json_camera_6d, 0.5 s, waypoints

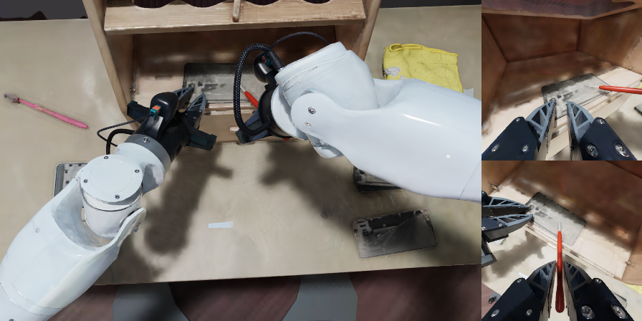R 47 -70 671, -21 -4 98, 84 -53 16, 10. L -77 -109 717, 37 -64 67, 91 40 -11, 19. Camera 835, 2 -30 -96
{"right": {"position": [0.047, -0.070, 0.671], "rotation": [-0.507, -0.850, -0.145, 0.835, -0.526, 0.162], "gripper": 0.010}, "left": {"position": [-0.077, -0.109, 0.717], "rotation": [0.200, -0.650, -0.733, 0.908, 0.404, -0.111], "gripper": 0.019}}

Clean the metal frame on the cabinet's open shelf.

{"right": {"position": [0.009, -0.070, 0.678], "rotation": [-0.516, -0.840, -0.170, 0.806, -0.543, 0.236], "gripper": 0.000}, "left": {"position": [-0.077, -0.109, 0.717], "rotation": [0.201, -0.656, -0.728, 0.908, 0.404, -0.113], "gripper": 0.019}}
